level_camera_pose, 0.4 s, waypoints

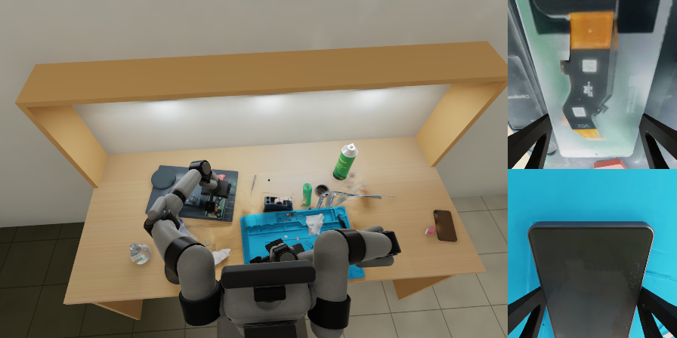R 87 1156 336, 8 100 3, -36 0 93, 75. L -172 1155 632, 2 99 13, -99 0 17, 73. Camera 1174, -1 83 55, 100 1 0
R522789334508600503464500593075 L457789408502599513401500517073

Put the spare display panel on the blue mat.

R522788334508600503464500593064 L457787408502599514401500516063
